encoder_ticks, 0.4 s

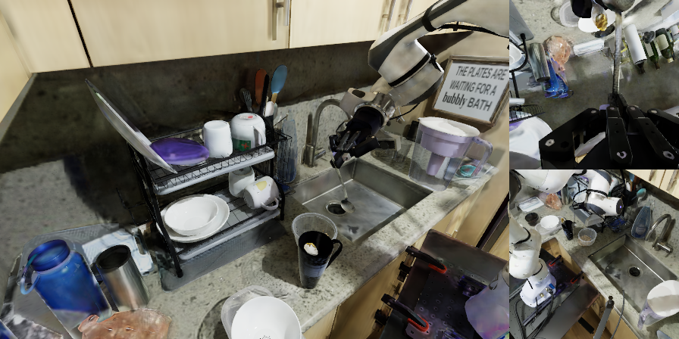R joints -51 -13 28 -140 63 87 -117, 412 81 510, 3 91 -41, -94 16 30, 7. Camera 214 589 803, 58 -63 -52, -75 -67 -2
1468,1899,2363,451,2759,3032,711,7

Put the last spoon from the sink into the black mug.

1558,1937,2412,451,2807,3036,481,0
